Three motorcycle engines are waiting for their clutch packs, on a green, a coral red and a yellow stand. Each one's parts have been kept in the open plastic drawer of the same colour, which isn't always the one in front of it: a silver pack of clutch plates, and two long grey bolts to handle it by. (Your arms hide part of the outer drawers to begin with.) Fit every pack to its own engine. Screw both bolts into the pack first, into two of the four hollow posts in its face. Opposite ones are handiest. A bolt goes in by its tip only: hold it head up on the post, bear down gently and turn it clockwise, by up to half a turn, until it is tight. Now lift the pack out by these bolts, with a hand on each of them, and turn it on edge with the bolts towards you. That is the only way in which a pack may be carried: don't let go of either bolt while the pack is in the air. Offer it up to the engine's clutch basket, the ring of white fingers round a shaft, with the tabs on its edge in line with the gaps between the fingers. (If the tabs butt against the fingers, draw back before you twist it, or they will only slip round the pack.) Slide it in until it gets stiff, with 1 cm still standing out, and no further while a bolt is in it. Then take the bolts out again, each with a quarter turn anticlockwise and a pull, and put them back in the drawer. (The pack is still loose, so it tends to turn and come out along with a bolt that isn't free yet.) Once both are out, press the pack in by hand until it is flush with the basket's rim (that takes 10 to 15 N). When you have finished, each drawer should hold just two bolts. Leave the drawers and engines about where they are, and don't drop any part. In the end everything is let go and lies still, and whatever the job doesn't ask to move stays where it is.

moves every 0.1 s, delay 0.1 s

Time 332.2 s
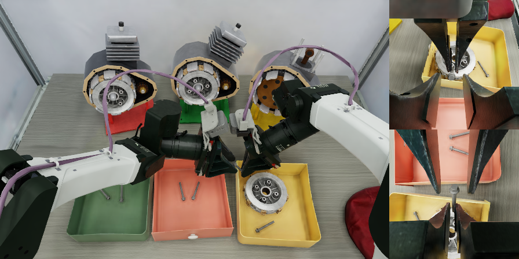C553 R531646329425565487496515599004 L526638330597523504507486401031

L507506502
L504504501
hold
L501498501
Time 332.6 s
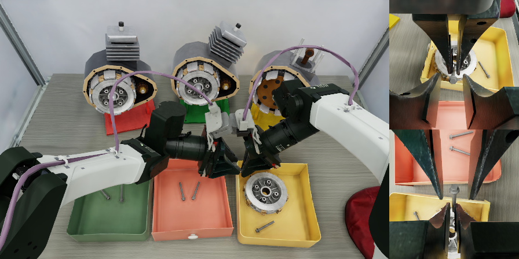C553 R531646329425565487496515599004 L528640331597524503507485401031

hold
hold
hold
hold
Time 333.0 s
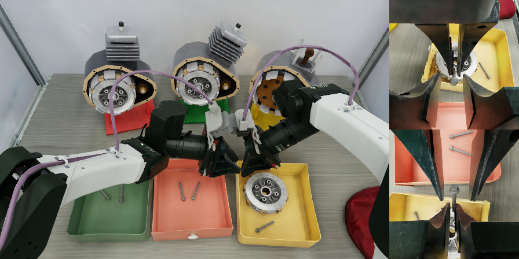C553 R531646329425565487496515599004 L528640331597523504507485401031

L499500500499501500469
L499500500499501500469
L499500500499501500480
L499501500500500500491
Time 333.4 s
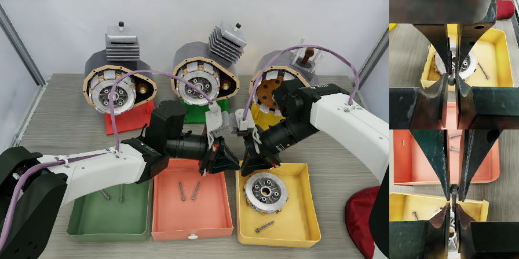C553 R532646330425565488496514599004 L528640331597523503507485401009

L499501500500500500491
L499501500500500500491
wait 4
R500500499500500499515
R500500499500500499515
R500500499500500500513
hold
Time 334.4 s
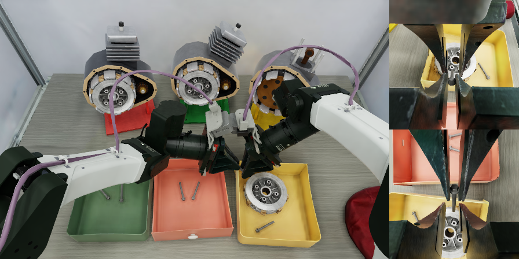C553 R532647330425565488496514599018 L528640331597523503507485401009

hold
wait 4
R511491502
R522483503500501500500
R535482500500505500500
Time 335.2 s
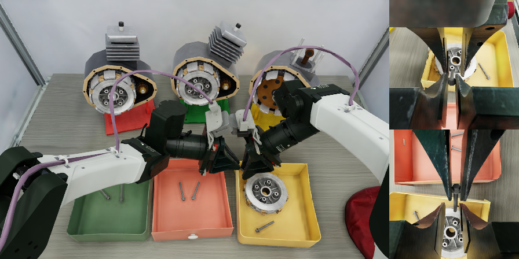C553 R533646329425565487497516599018 L528640331597523503507485401009

R543483498501509500500
R536488493501508500500
R536494487500509500500 L508504501497496503491
R536500486500510500500 L516506503494491506491
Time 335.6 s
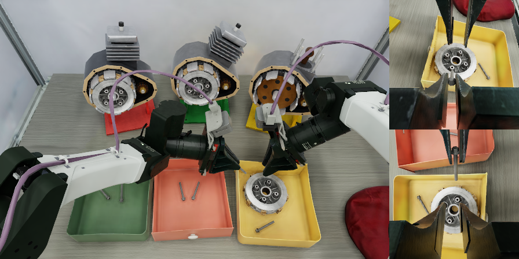C553 R546641328424565497508513599018 L528640331597523503507485401009

R537504486499511500500 L521508504492488508491
R541502489500513500500 L526506504491486511491
R541500492501513500500 L526503505491485512491
R539501492501512500500 L521502507492484512491
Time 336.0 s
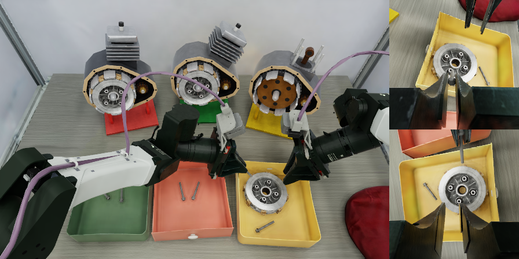C553 R558641323425565507522515596018 L535642330595531510517480404009

R540502491501512500500 L518504507491483514491
R541503488501512500500 L516507505491483515491
R538503487500511500500 L515507505491484515491
R539502486499511500500 L514507503492483515491
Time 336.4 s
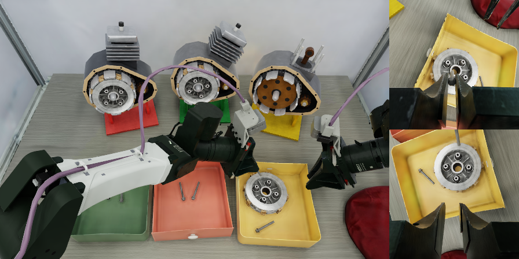C553 R571641319427565519537513592018 L542642331589542519531476408009

R539502486499511500500 L512507503493483516491
R538503485499511501500 L510506503494483516491
R525503488498507501500 L511506502495481518491
R511502493 L511506502496479520491
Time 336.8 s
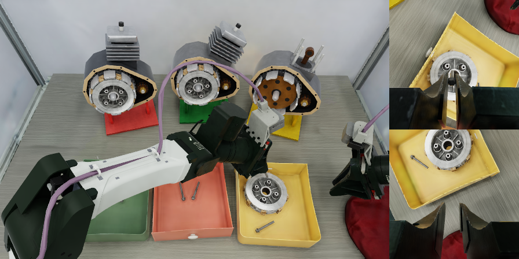C553 R584641316431565530550513586018 L547643331580554528546477414009

R501502496 L511506501498478522491
R498502497 L509507500499477523491
R498502498 L504509500500476524491
R498502498 L499510502502477524491
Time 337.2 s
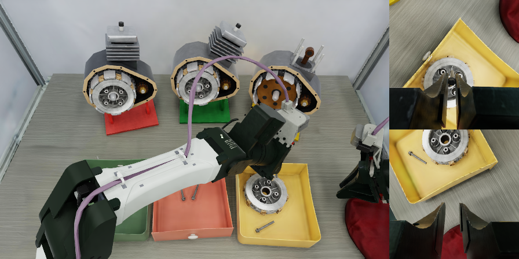C553 R584641315430565530549513586018 L555644331564566539562485423009

R498502499 L492509502502481520491
R499502499 L486510501502486516491
L483510500501489512491
R500502501 L487506502502491508491
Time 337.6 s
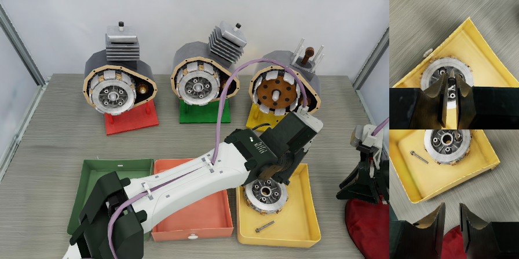C553 R584641314430565529549514586018 L556647331550573547572495431009

R500502501 L494503503503493506491
R500501502 L498503502503494504491
L500500500503496503491
R501499502 L499497499503497503491
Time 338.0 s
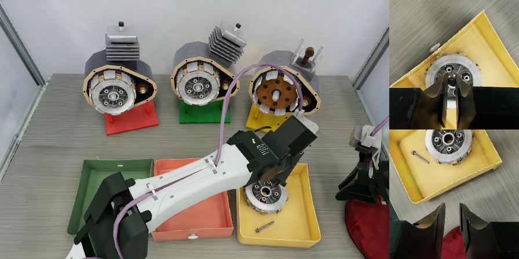C553 R584642314430565528548515586018 L555651332544575549575499434009

R501499502 L499494499503497502491
R501499502 L499494500503497502491
R501499501 L499494500503497502491
L499494500503498502491
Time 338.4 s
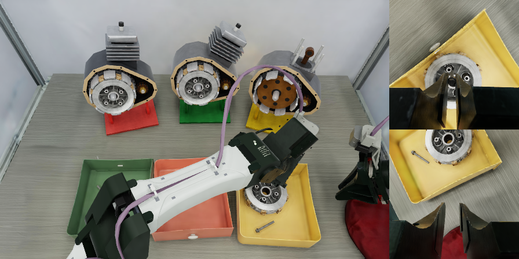C553 R584642314430565528548515586018 L555651332543575550576500435010

L499494500502498501491
L499496500
L499498500
L499498501
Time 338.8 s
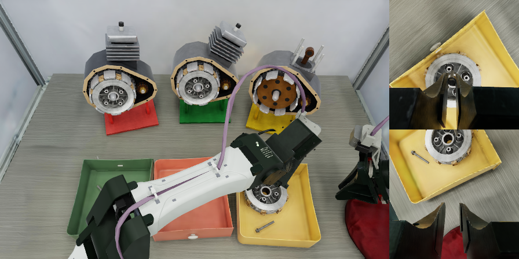C553 R584642314430565528548515586018 L555650331541575552577502436010

hold
hold
hold
hold
